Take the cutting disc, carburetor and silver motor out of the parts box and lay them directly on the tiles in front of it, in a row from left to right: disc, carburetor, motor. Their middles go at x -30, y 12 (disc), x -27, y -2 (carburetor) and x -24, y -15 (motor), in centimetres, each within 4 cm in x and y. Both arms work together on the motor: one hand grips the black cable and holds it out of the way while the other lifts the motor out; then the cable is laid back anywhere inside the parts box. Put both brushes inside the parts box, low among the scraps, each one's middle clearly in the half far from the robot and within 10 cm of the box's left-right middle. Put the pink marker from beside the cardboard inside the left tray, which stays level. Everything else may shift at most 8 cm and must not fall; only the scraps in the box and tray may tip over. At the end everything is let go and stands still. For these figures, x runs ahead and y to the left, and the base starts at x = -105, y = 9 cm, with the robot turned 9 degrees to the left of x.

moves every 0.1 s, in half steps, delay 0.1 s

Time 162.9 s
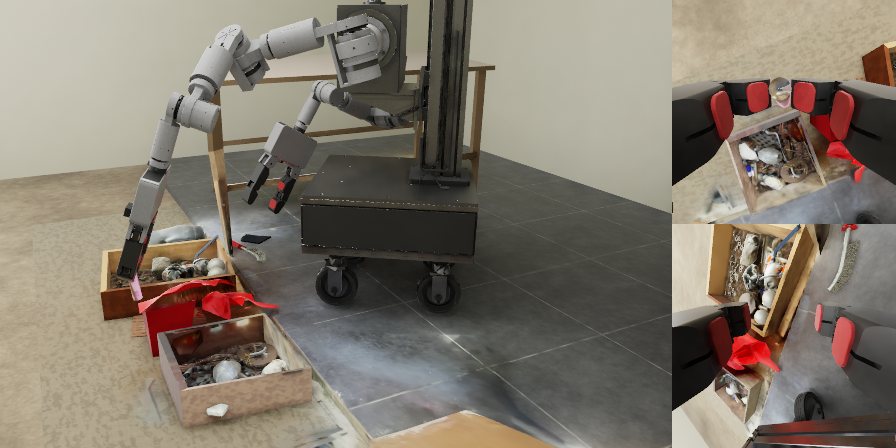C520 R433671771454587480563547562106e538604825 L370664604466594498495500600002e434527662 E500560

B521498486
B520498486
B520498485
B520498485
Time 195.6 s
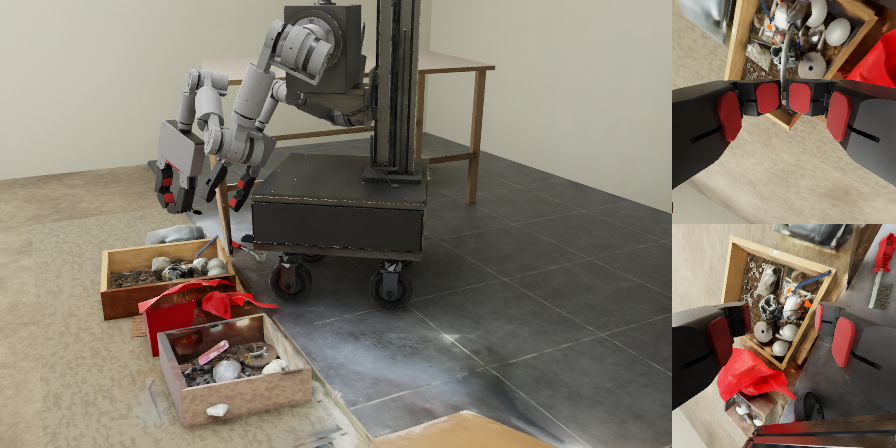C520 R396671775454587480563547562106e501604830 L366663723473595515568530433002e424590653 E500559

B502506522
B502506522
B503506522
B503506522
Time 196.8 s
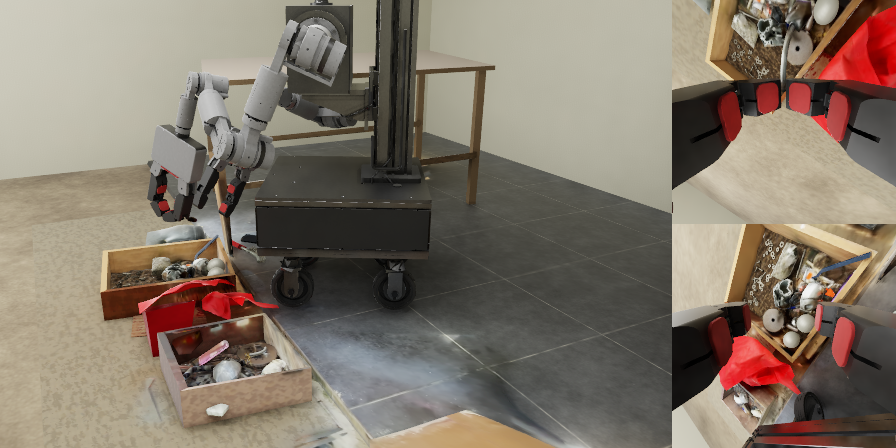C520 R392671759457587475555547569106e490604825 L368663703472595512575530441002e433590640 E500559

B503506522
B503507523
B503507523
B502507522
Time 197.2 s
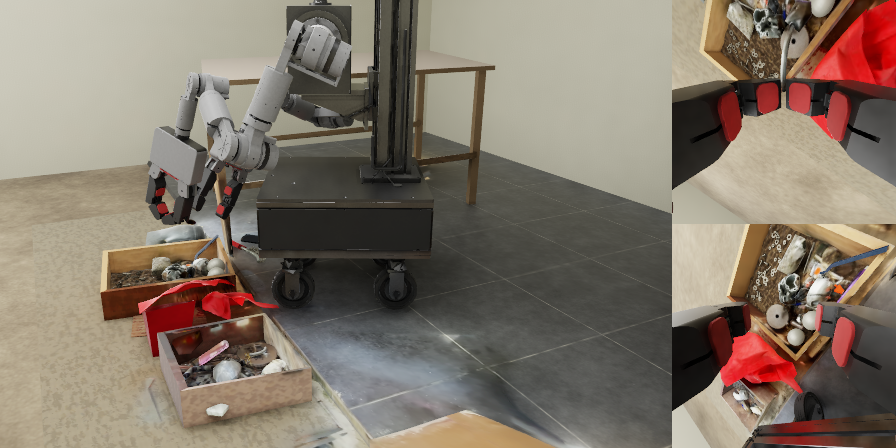C520 R390671753458587473552547571106e486604823 L369663696471595511578530444002e436590636 E500559

B502506522
B502506522
B503506522
B503506522
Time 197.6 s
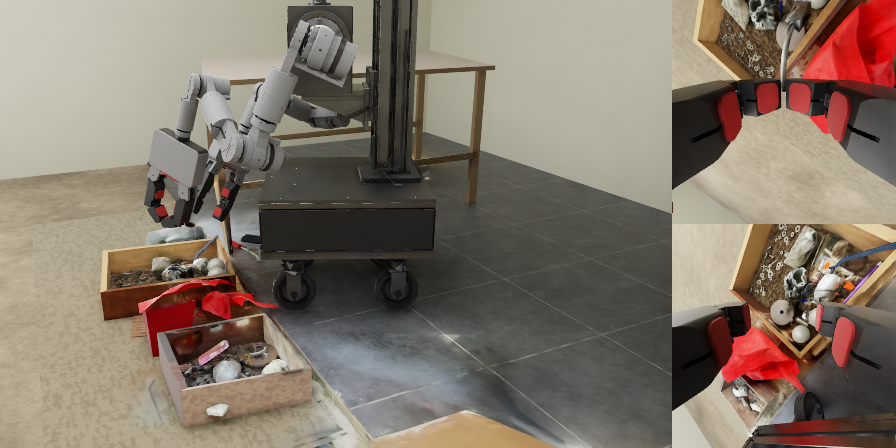C520 R390671747459587472550547573106e482604821 L370663690471595510580530447002e440590632 E500559

B503506522
B502506522
B502507522
B502507522
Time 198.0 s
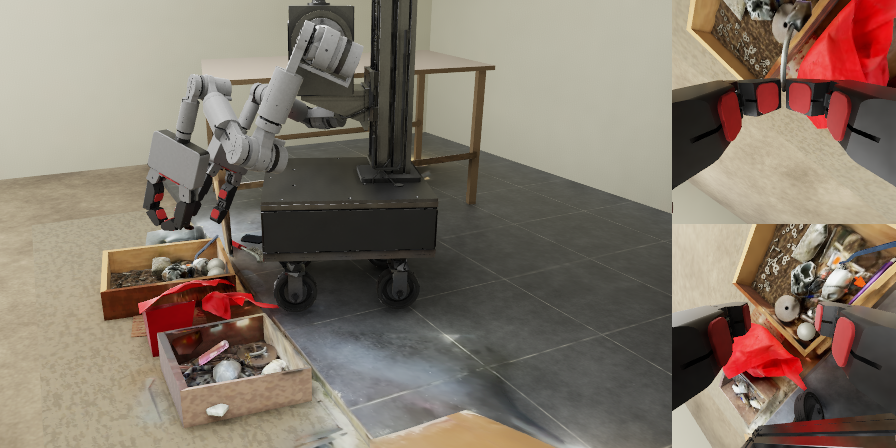C520 R389671741460587470547547575106e479604818 L372663683471595509582530451002e444590628 E500559

B503507522
B503506523
B503506523
B503506522
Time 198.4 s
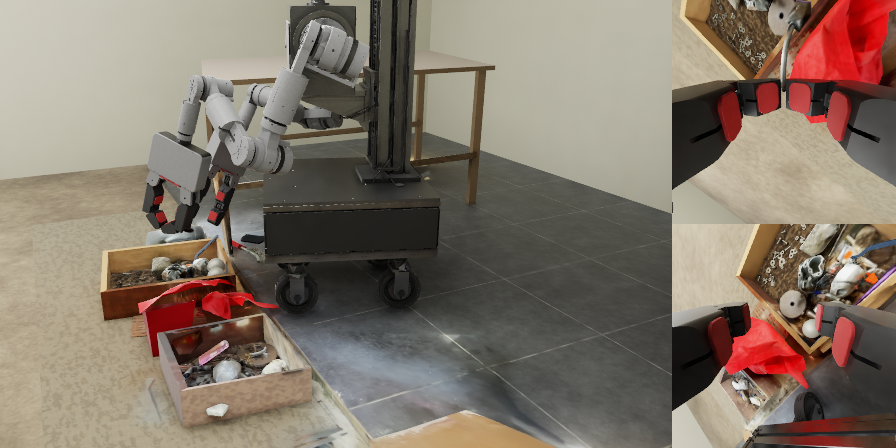C520 R388671735461587468544547576106e475604816 L374663677470595507584530454002e448590624 E500559

B503506522
B503506522
B502505516
B501504511
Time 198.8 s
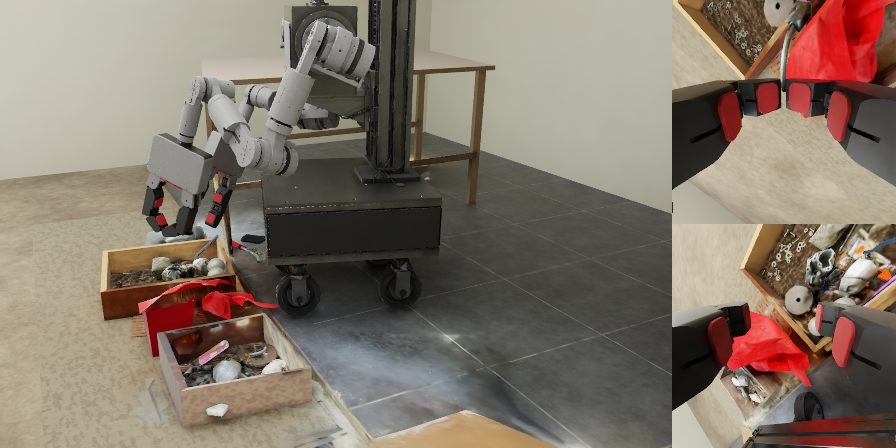C520 R388671730462587467541547578106e472604814 L376663670470595506585530457002e451590621 E500559

B501503506
hold
hold
hold
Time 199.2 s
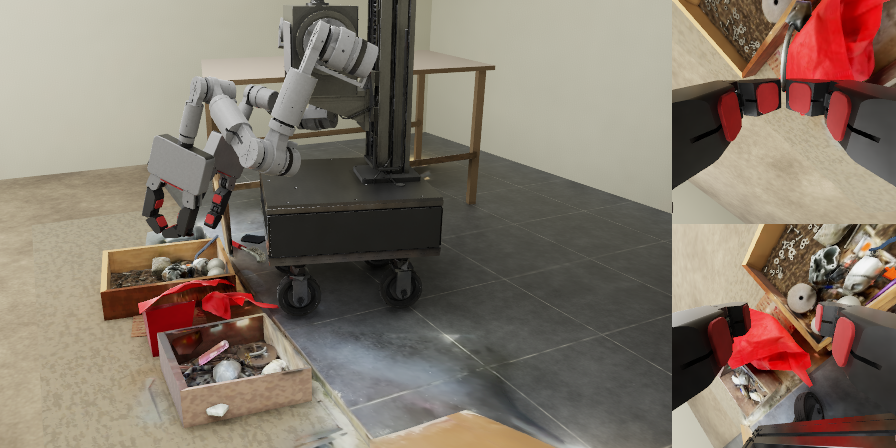C520 R388671728463587466540547579106e471604813 L376663668470595506586530458002e453590620 E500559

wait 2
R495504507e496500501
R479522525505506497500e484500499
R463548546510514492500e469498492
R449564566510522488500e457496490
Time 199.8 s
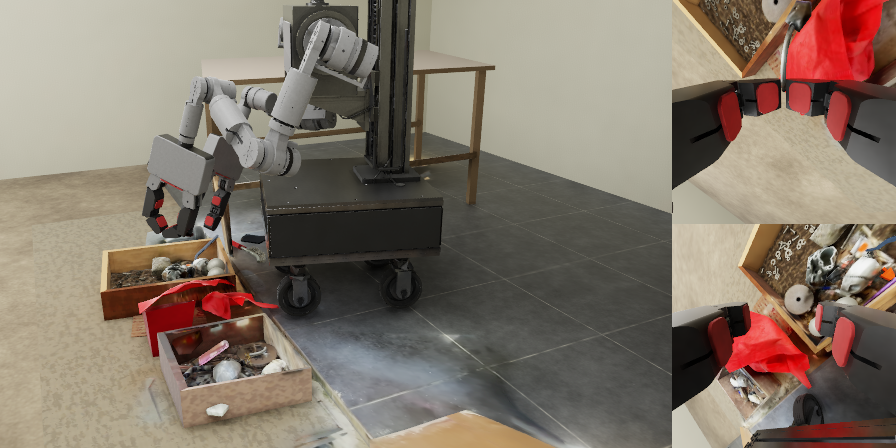C520 R386675731464588470543545578106e468604812 L376663668470595506586530458002e453590620 E500559

R443574581511526484500e447494490
R443576589512530480500e437492489
R451576591509534475500e431488486
R465570583507536473500e431484486
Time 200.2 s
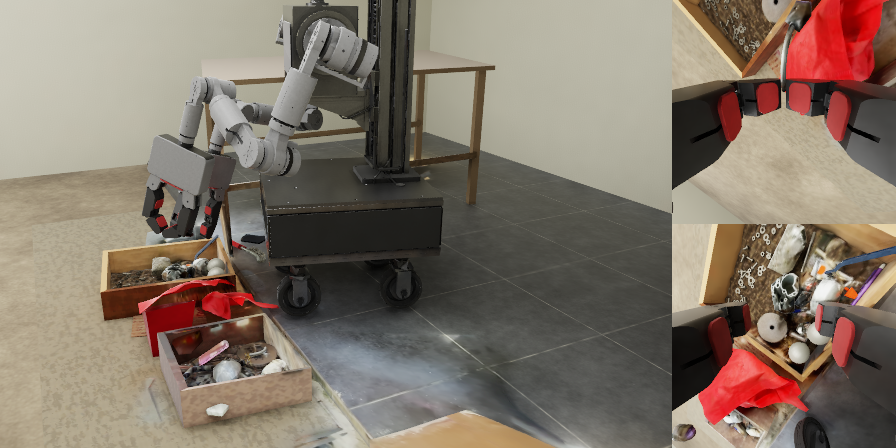C520 R374692750472595485564530570106e457603811 L376663668470595506586530458002e453590620 E500559

R481564570503536472500e433480486
R496552554501534474500e439478489
R508540536499532473500e443476488
R517530517496528475500e448476486
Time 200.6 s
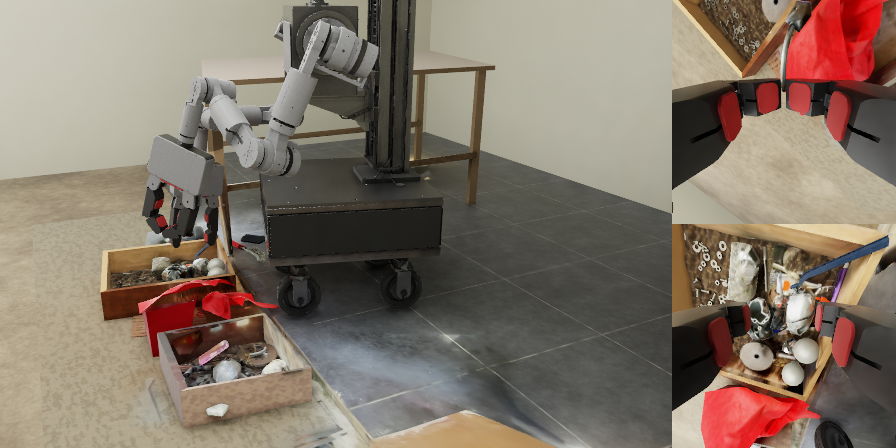C520 R371706765489599493585513551106e443599808 L376663668470595506586530458002e453590620 E500559

R522520504496522479500e457478488
R521512498497516483500e467482492
R511504496498510489500e479488494
R503500496e492494497
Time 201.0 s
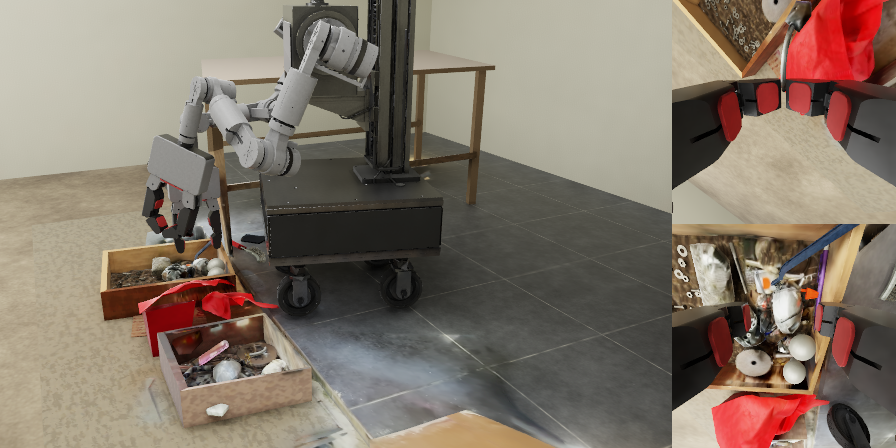C520 R375710766503600491593501537106e435596806 L376663668470595506586530458002e453590620 E500559

hold
hold
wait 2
R500510498500500500482
R503522496500502500482
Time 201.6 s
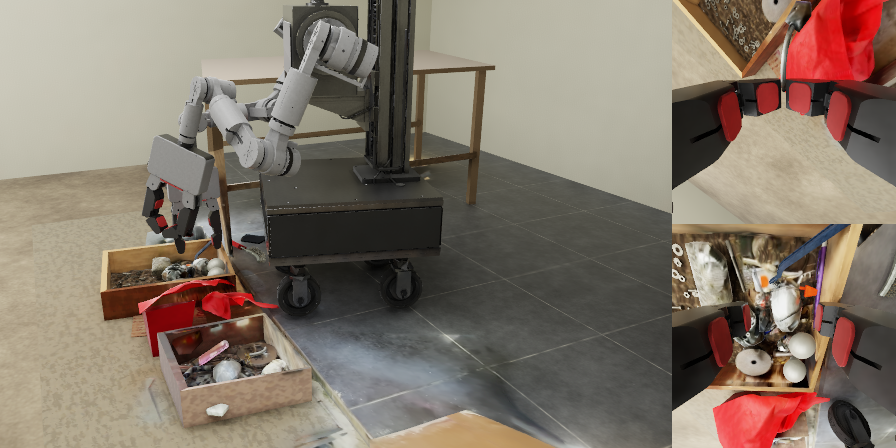C520 R375711765504599491593500536096e434595806 L376663668470595506586530458002e453590620 E500559

R501526494500504500500
R501526494500504500508e489498514
R501526494500504500500e487498518
R501526494
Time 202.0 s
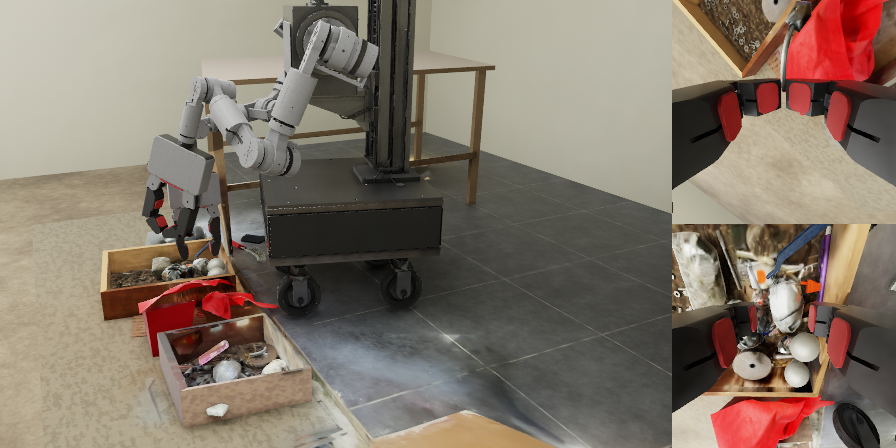C520 R376716763503599490594500534087e433594806 L376663668470595506586530458002e453590620 E500559

R501526494500504500500
R501514496500504500506
R498514498
R500522498e486492508
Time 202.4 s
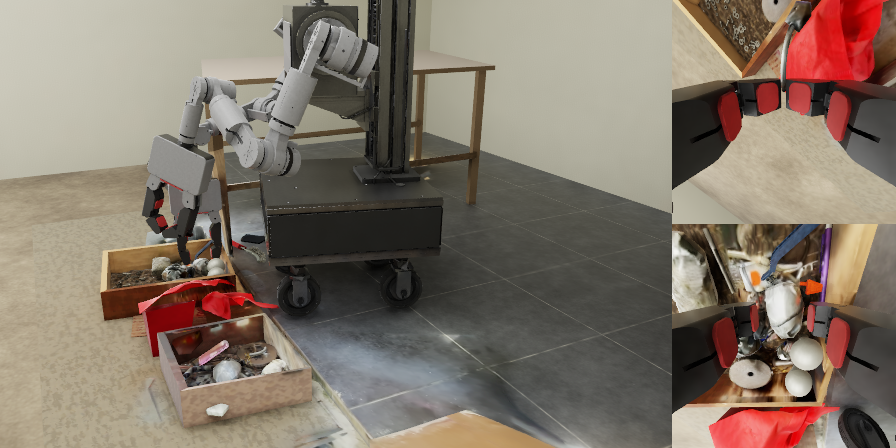C520 R376721764504599490595500531084e431594807 L376663668470595506586530458002e453590620 E500559

R501526496500500500506e484490507
R501524496498500500505
R500520498
R500516498
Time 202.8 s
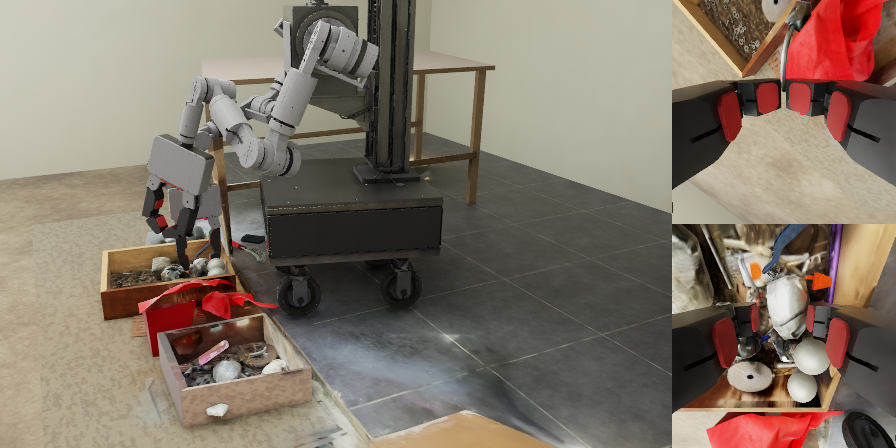C520 R376726761503599489595500532084e429592806 L376663668470595506586530458002e453590620 E500559

R500516498500500500506
R498516498
R498508498500500500460
R498500498500498500460
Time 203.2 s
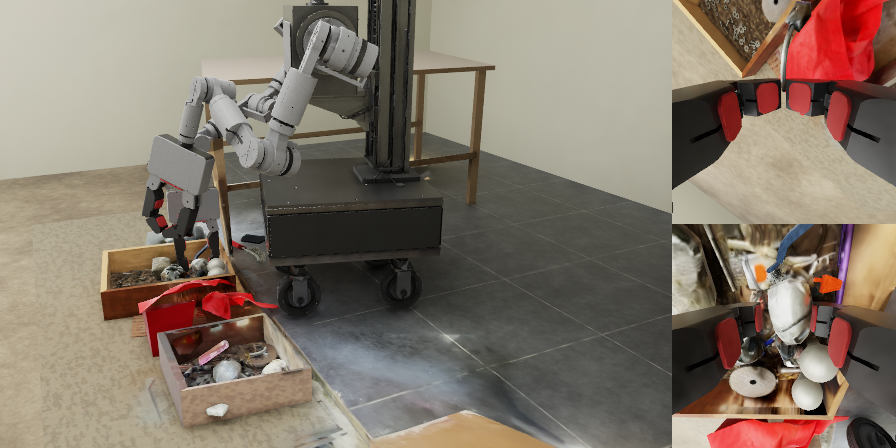C520 R374728761502599489595502532073e427590805 L376663668470595506586530458002e453590620 E500559

R513508504500500498460e492492497
R506498501500500500472
R500496500500500500474
R500498500500500500474
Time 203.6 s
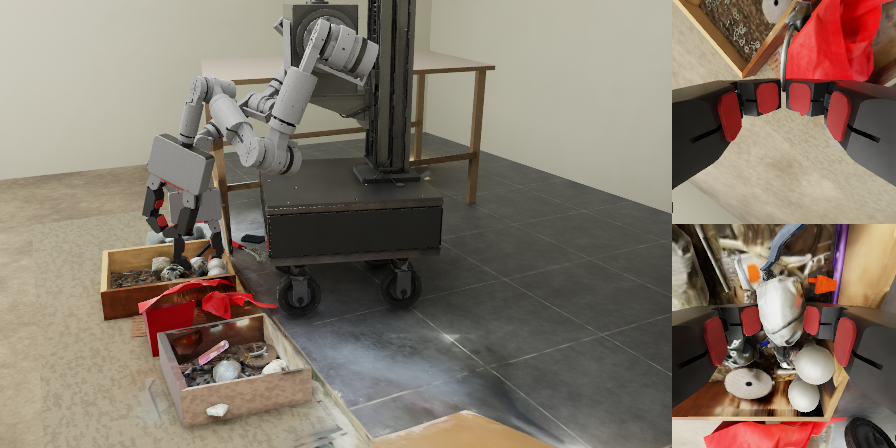C520 R376729762503599490595501532037e427589805 L377662669470595506586530458002e454590620 E500559

R500500500500500500474
R502464498510500502490
R501426494517500505490
R503416492513500504490e512514502
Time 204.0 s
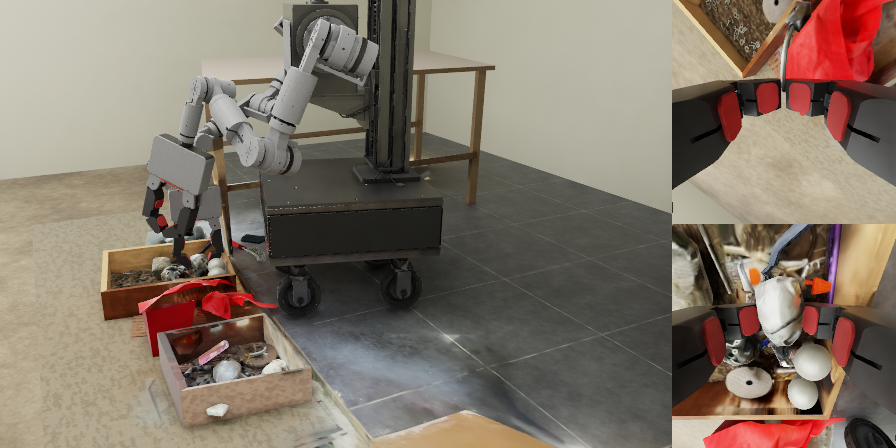C520 R376724762502600494595500531036e428590805 L377662669470595506586530458002e454590620 E500559

R501416492509500504490e500510510
R503422494
R501420494
R499418492
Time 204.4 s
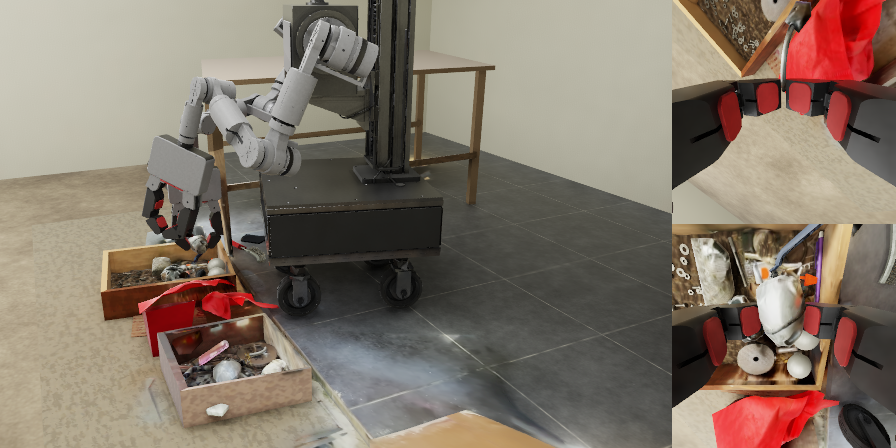C520 R377706759500600500595500532035e429591805 L377663668470595506586529458002e453590620 E500559

R499418492
R499454496e479492513
R498490500e483496515
R500502502
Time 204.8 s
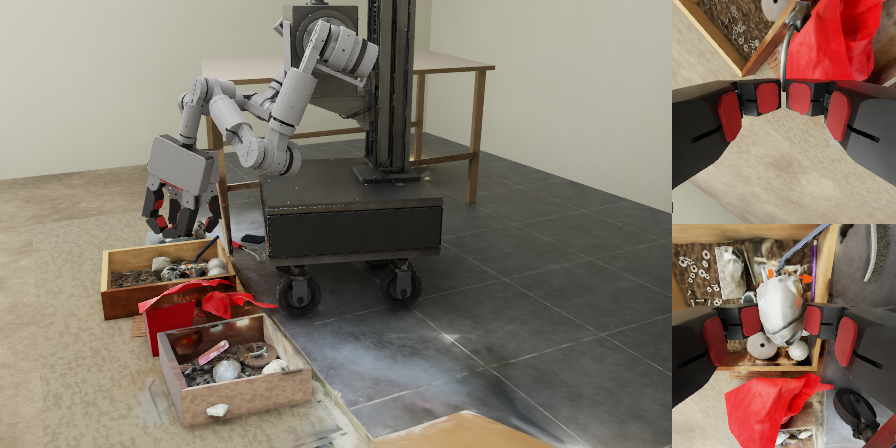C520 R376692757500600500595500532035e426589806 L377663668470595506586529458002e453590620 E500559

hold
hold
hold
hold
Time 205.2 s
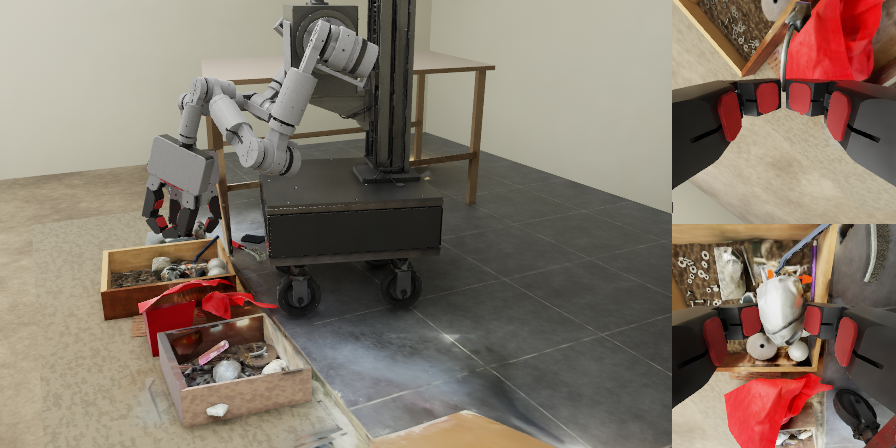C520 R377693757500600500595500532035e426589806 L377663668470595506586529458002e453590620 E500559

R506504501e505506505
R520508502498498502490e518520515
R538514501495498503490e538534527
R560518505493500503490e553544534
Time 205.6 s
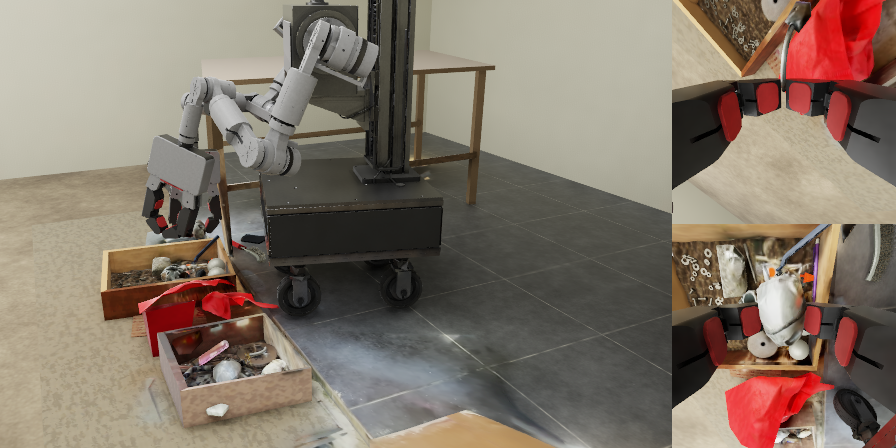C520 R378693757498600498595502533035e429592809 L377663668470595506586529458002e453590620 E500559

R577516504493500503490e566546540
R585510503493500503490e572542542
R589504502492500501490e573536544
R585500503492500501490e568530541
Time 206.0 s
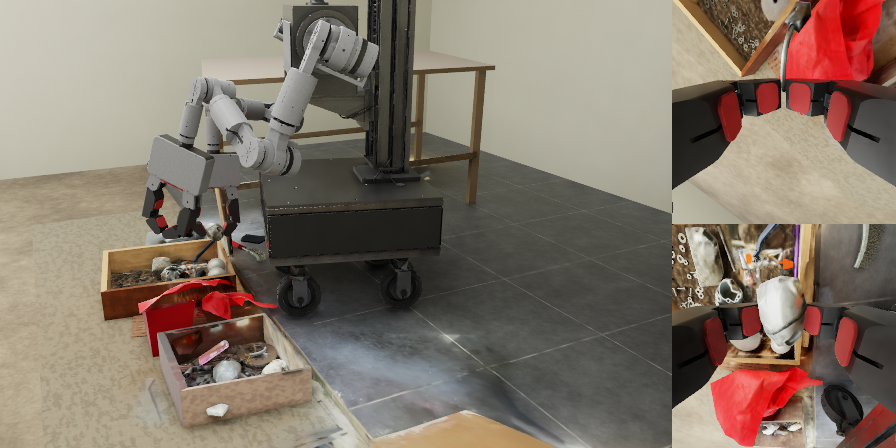C520 R394695757496600492594506532035e442600817 L377663668470595506586529458002e453590620 E500559

R569496502492500501490e555520532
R542496502e533512518
R516500501e511504504
hold
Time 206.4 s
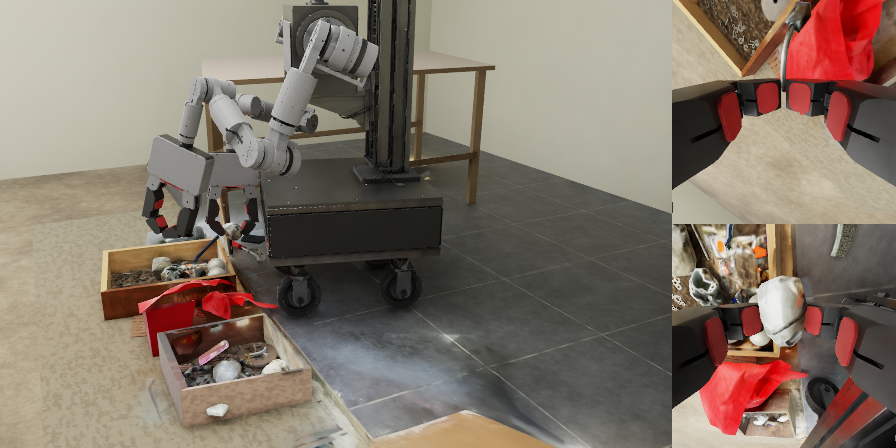C520 R408695758497599489594506532034e453604823 L377663668470595506586529458002e453590620 E500559

hold
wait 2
L498504502500502500500e500502498
L492506509500508502500e502502500
L483508517497516506500e504504503
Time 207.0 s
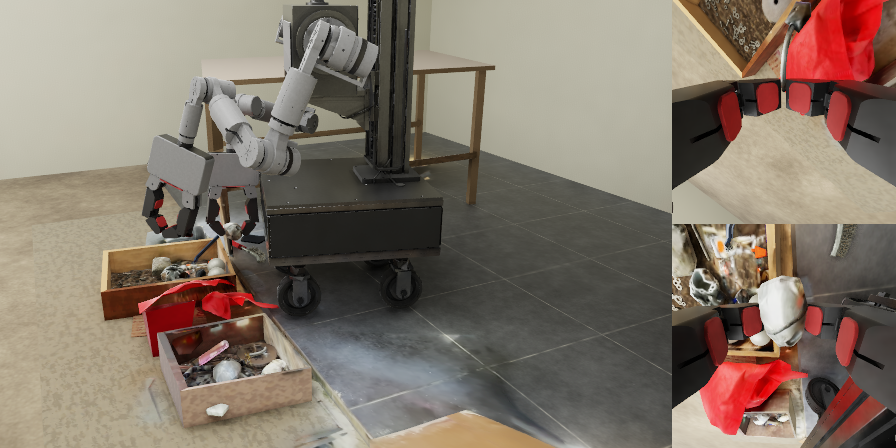C520 R408695758497599489594507532034e453604823 L376663669470595506585530457002e453590620 E500559

L474512522497522508500e503506507
L466514528494528509500e505506507
L461516534492534513500e504506509
L457518537491538515500e508510510
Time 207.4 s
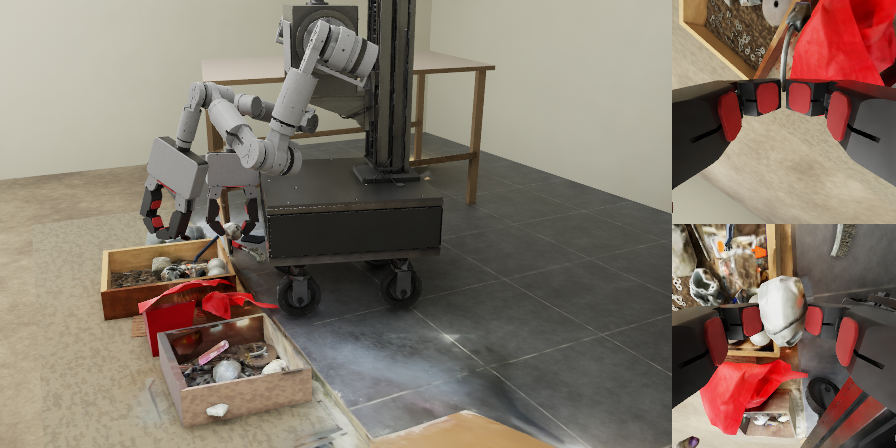C520 R408695758497599489594507532034e453604823 L370665674466593509574533441002e454591621 E500559

L456520543489542516500e508510512
L453518546486546520500e508510512
L453518548484548521500e508510512
L454518551482550521500e508510514
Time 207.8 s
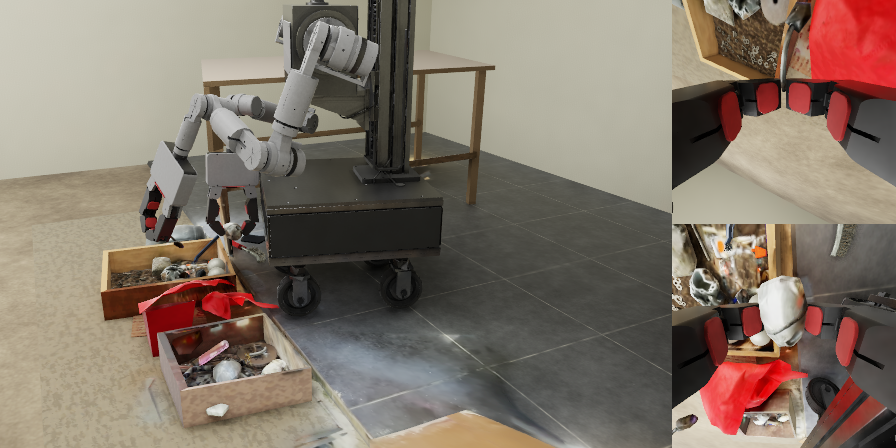C520 R408695758497599489594507532034e453604823 L360669683457589513546534418002e455593623 E500559

L456516551482552523500e508510514
L458514553482552523500e510510512
L464512552480550523500e507508516
L468510553480548523500e508508514
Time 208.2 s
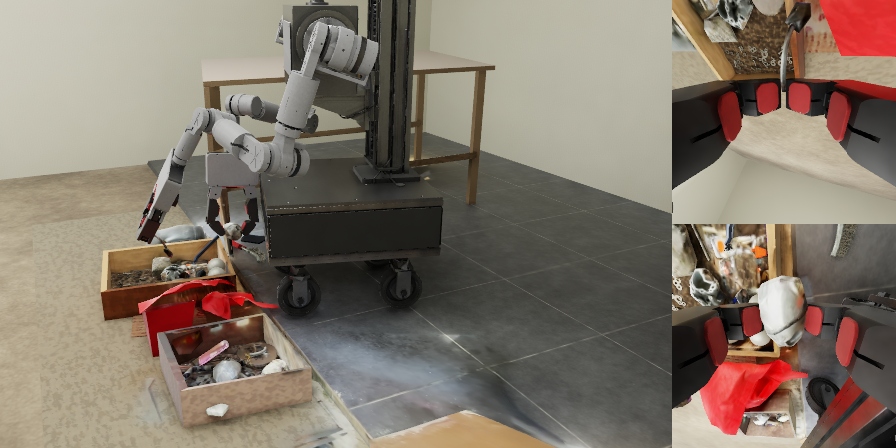C520 R408695758497599489594507532034e453604823 L351673694449584519505525403002e457594626 E500559

L474510552480544523500e508508512
L479508549482542523500e508508510
L484508546482538519500e506506509
L489506539485532518500e504504509
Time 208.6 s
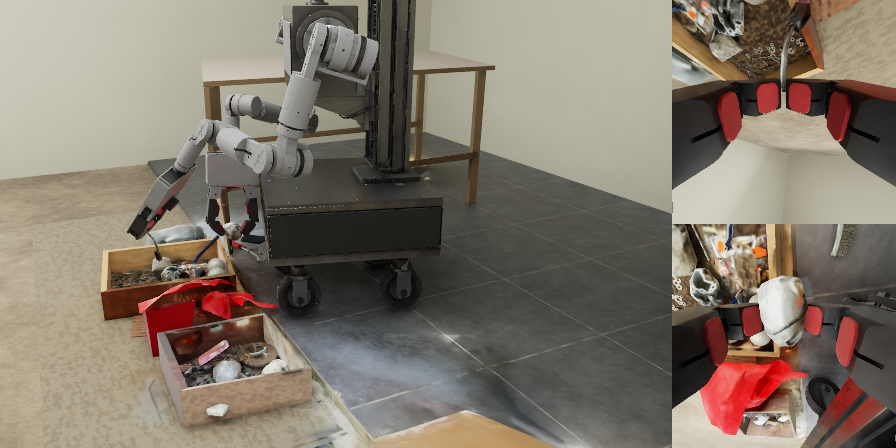C520 R408695758497599489594507532034e453604823 L346675704443578525469508405002e459596629 E500559

L492504531487526514500e505504505
L496504524490518510500e503504507
L497502514495510505500e501502504
L497500504e500502500
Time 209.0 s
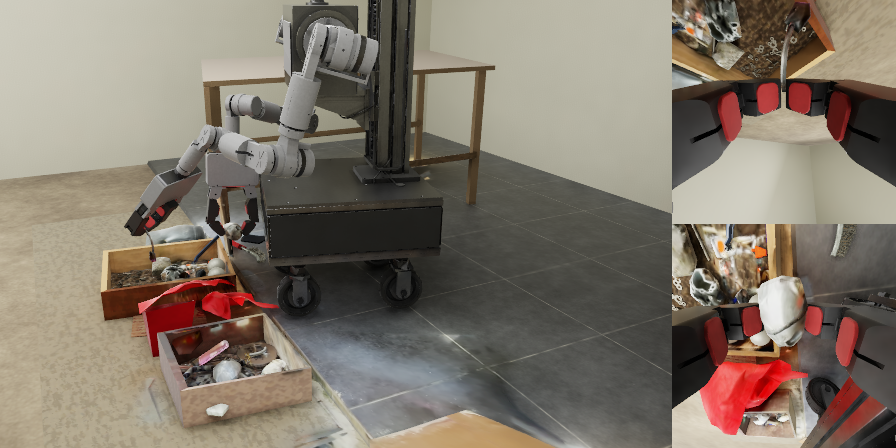C520 R408695758497599489594507532034e453604823 L344675710440575528454496411002e459596630 E500559

hold
hold
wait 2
L497514504
L495524505498500498500
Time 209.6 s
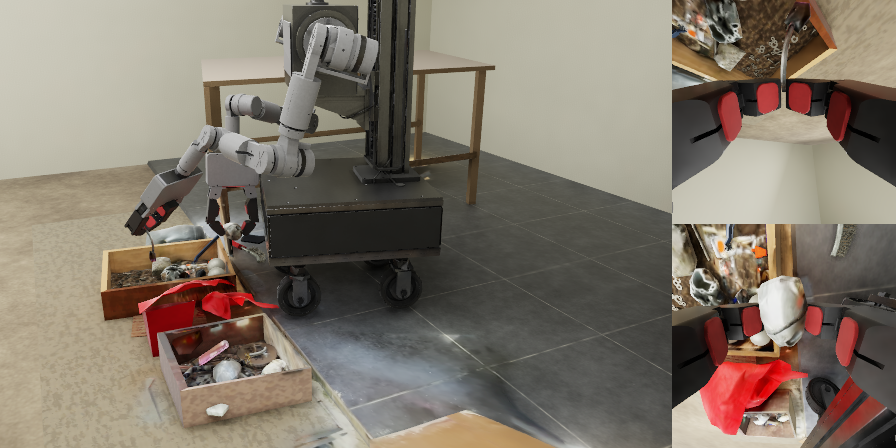C520 R408695758497599489594507532034e453604823 L344676711441575529452496412002e459596631 E500559

L493526505499500496500
L493526507499500496500e499500530
L493526507e498500532
L494526509498500498500
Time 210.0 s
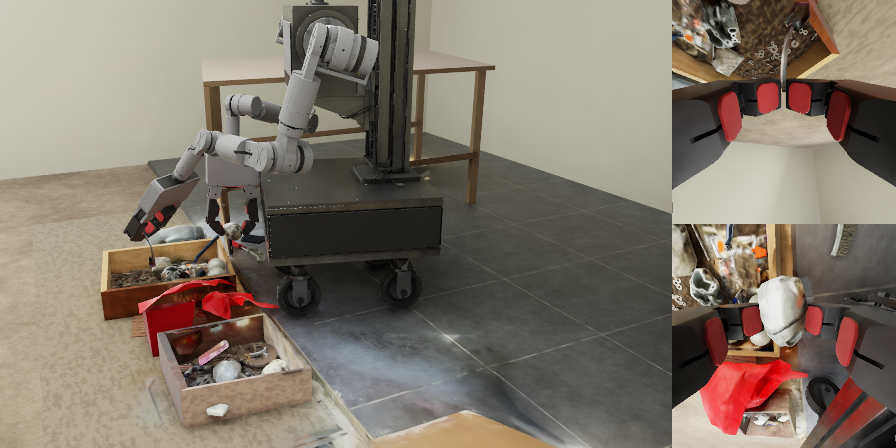C520 R408695758497599489594507532034e453604823 L343681712443577528452496412002e458595635 E500559

L495524505499500496500
L493524505499500496500
L493524507498500498500
L492526509498500498500
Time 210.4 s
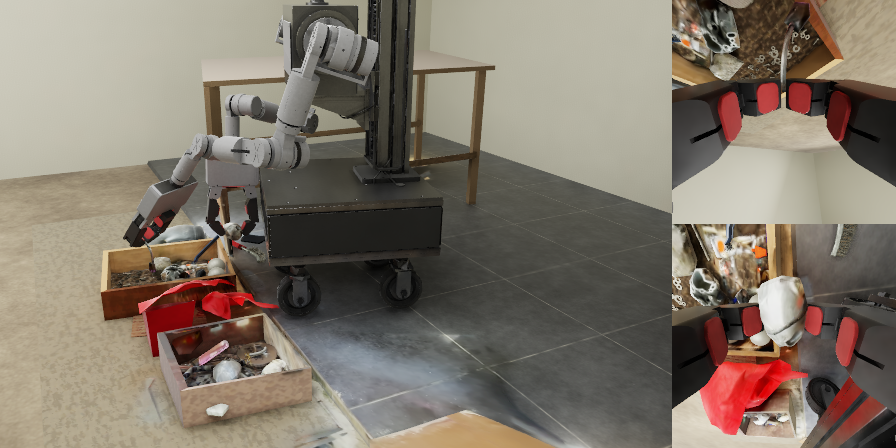C520 R408695758497599489594507532034e453604823 L342687713445579527452496412002e456594639 E500559

L493526507499500496500
L493526507499500496500
L493524507499500496500
L493522507
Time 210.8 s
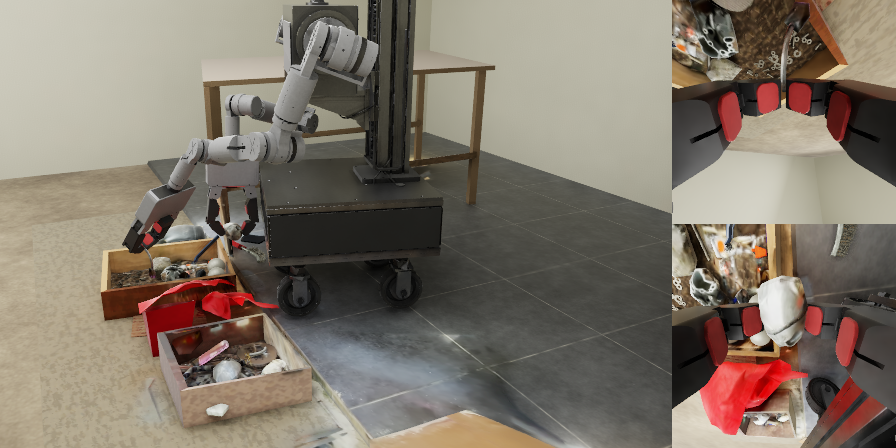C520 R408695758497599489594507532034e453604823 L340693714447581526452496412002e452590643 E500559

L493522507498500498500
L495526507496500497500
L493526507499500496500
L490524508499500496500
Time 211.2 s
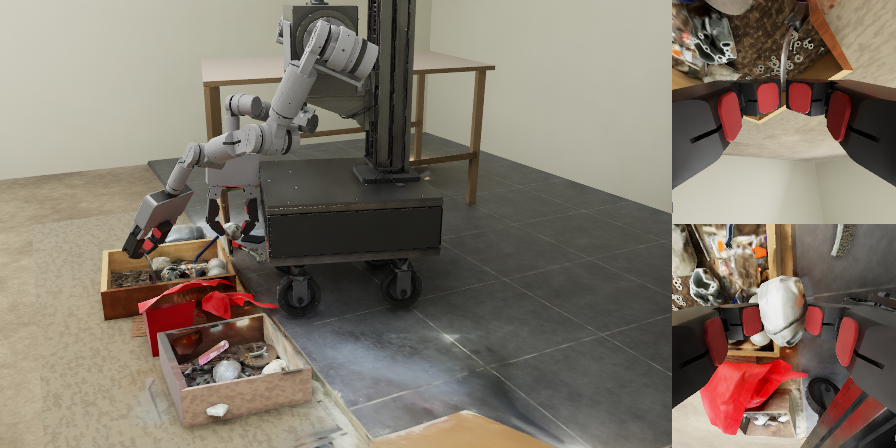C520 R408695758497599489594507532034e453605823 L339698716449582525452496413002e448586649 E500559

L492522509
L493524505498500498500
L493524503497498495500e472504507
R500504502 L494530501
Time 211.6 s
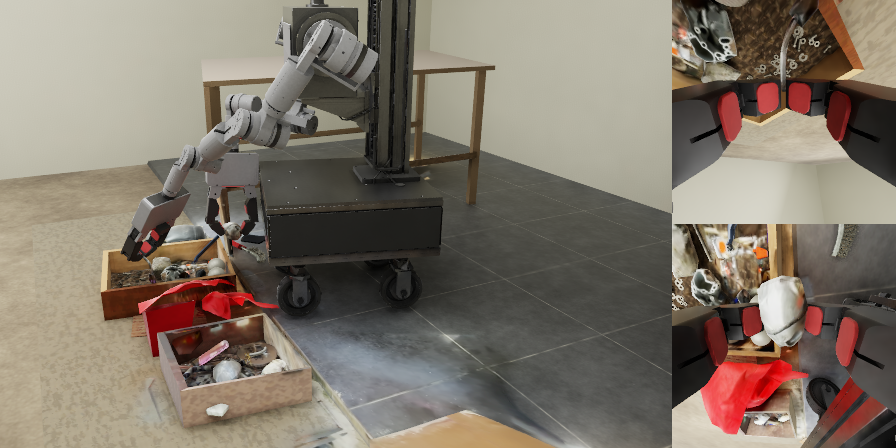C520 R408695759496599489594507532034e452607823 L337702718450583525452497413002e442579654 E500559

L494534501497500495500
R500494500 L496534501497500495500
R502488500 L498532498498500498500
R500486500 L496524497495500495500
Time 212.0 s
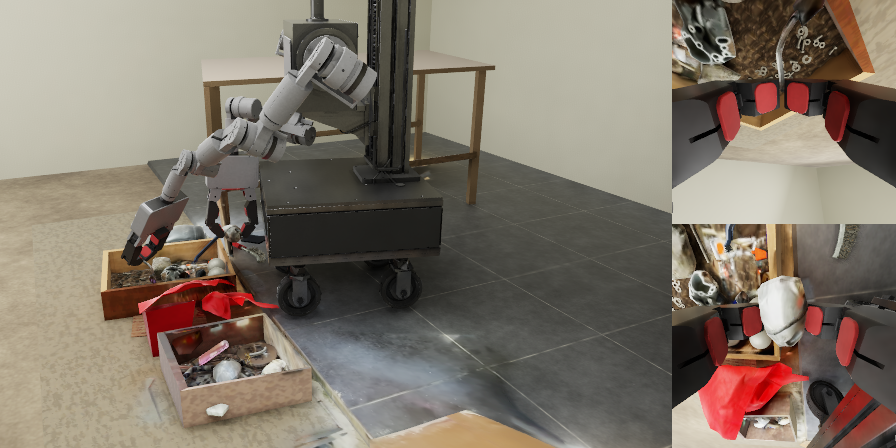C520 R407697759496599489594507532034e450616820 L335707720451584525452498413002e439586654 E500559

R500484502 L496524497495500493500
R500482502 L496532497498500498500
R500482502e474524487 L499522496e496528499
R502484502e473506503 L501512494e498510500
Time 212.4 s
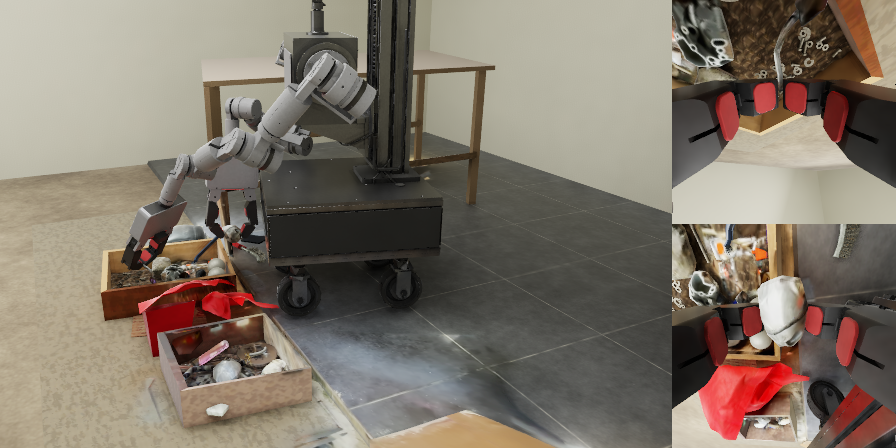C520 R407697758496599489595507532034e448623817 L335711721453585524451498413002e437592654 E500559

R502478502e473498505 L501506494e498502500
R500482502 L501506496495500495500
R500488500e472514495 L501506496495500495500e492514499
R500496502e472506511 L499508496e496510499
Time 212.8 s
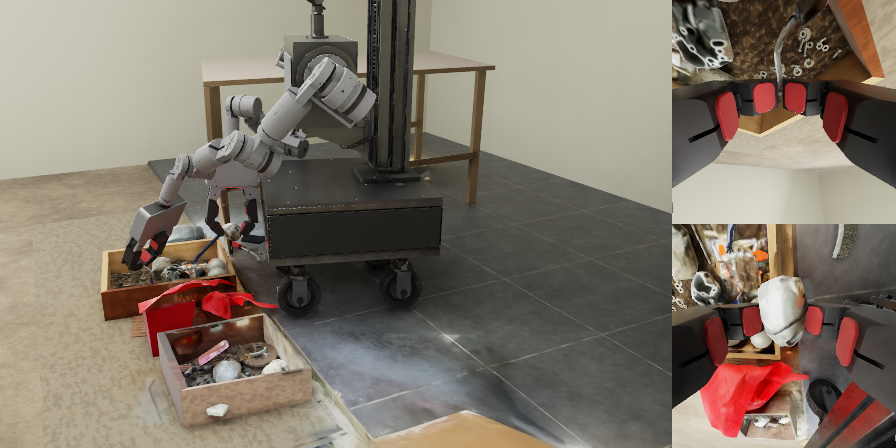C520 R407696759496599489595507532034e444625817 L334711721454586523451498413002e437594653 E500559

R500496502e479506504 L499510496e498510500
R502492502e482494509 L501508496e502502500
R502486502e475486516 L501506494e502498500
R500488502 L501514494
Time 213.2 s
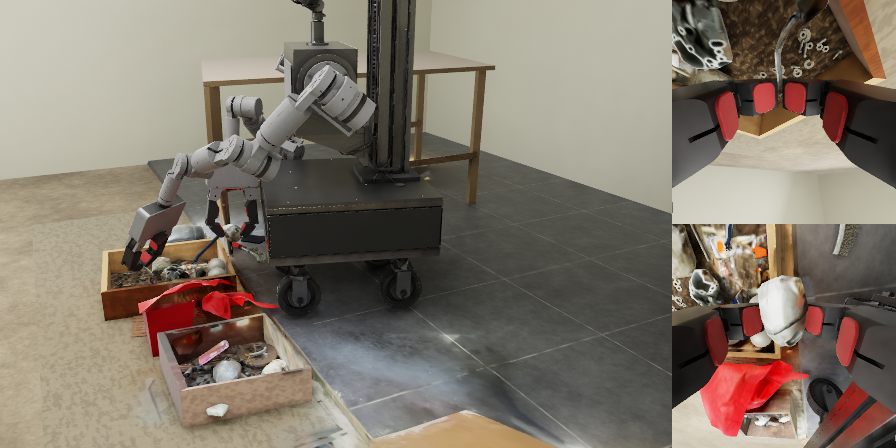C520 R408696758497599489595507532034e440628818 L334712721454586523452497412002e436597653 E500559

R500492502 L501520494
R500496502e487510494 L501522496
L501524496
L503514496498500498519
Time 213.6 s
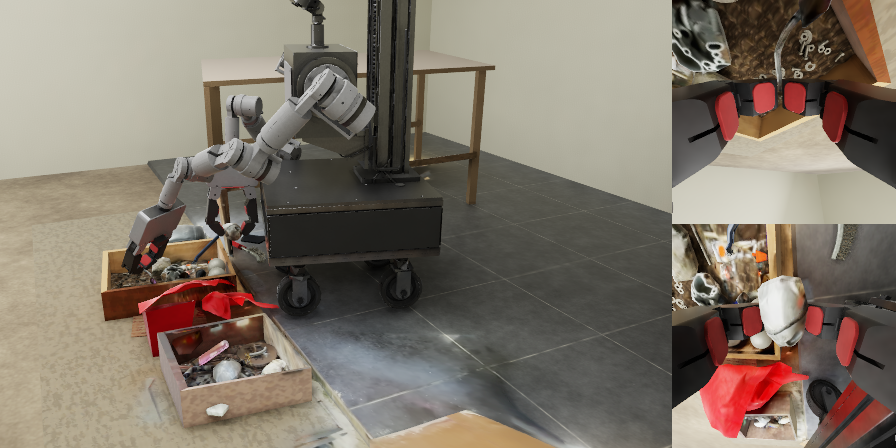C520 R407696759496599489595507532034e438629818 L334715721454586523452498413002e436599653 E500559

R502496500 L501504494496500497519
R500496500 L500494498498500498520
L500488502498500498519
L509470497498500500513
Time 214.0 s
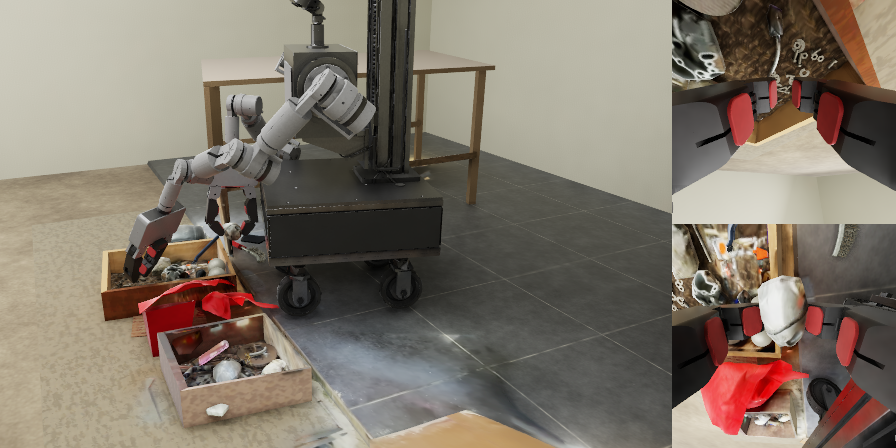C520 R407695758496599489594507532034e437629818 L335716718455587521452496412037e436599652 E500559

L518454491498500500516
L540444471500498500515
L563438455500498500516e532564414
L570436450498500500511e539560430
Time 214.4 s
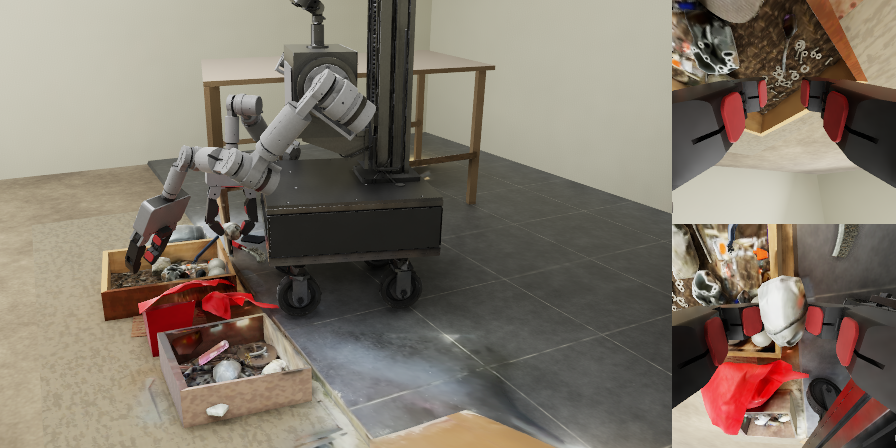C520 R407695758496599489594507532034e437629818 L342705716455587522452497412063e437604641 E500559

L570440448498500500514
L569436454500500500521
L570436452500498500522e534536468
L569434454500498500520e537540486
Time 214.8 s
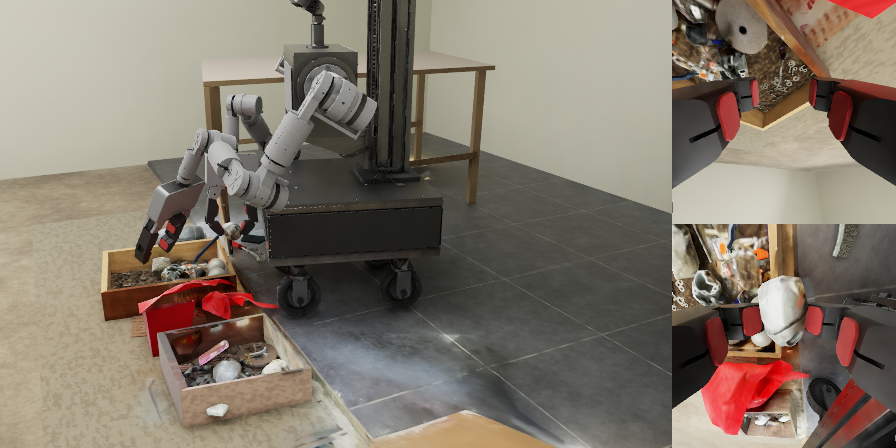C520 R407695758496599489594507532034e437629817 L356690706455587521452497412086e444613628 E500559

L569434454498500500523
L540466473
L510496492e507510505
Le507510507
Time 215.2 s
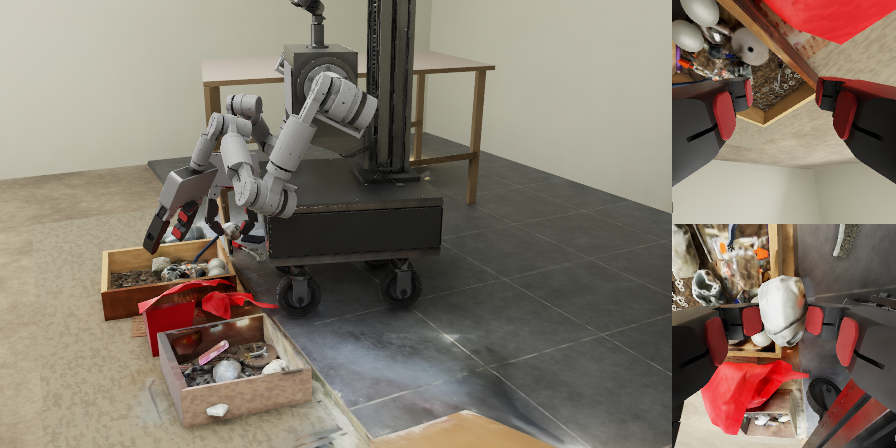C520 R407695758496599489594507532034e437629817 L367679699455587521452496412106e448617625 E500559

hold
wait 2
B498501506
B495502512
B492502517
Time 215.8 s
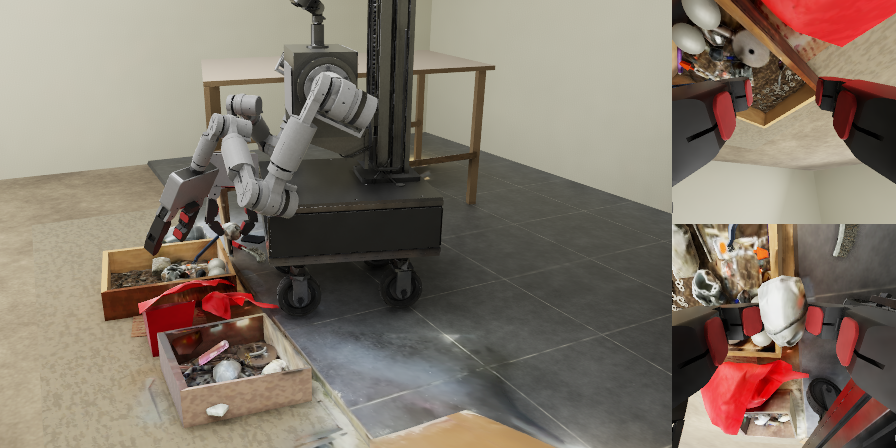C520 R407695758496599489594507532034e437629817 L368680699455587521452496412106e450618625 E500559

B490503520
B489503521
B489503522
B489503522
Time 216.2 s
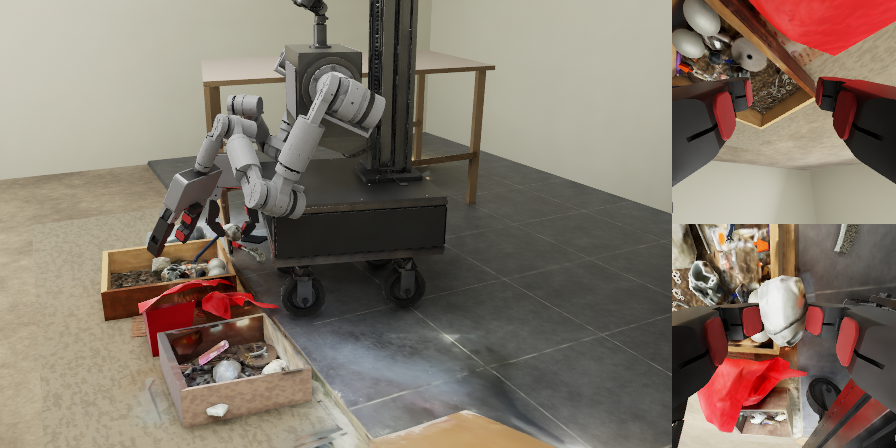C520 R409695755497599489593507535034e436629815 L371680695454587519455496411106e455618624 E500559

B489503522
B489503522
B489503522
B489503522
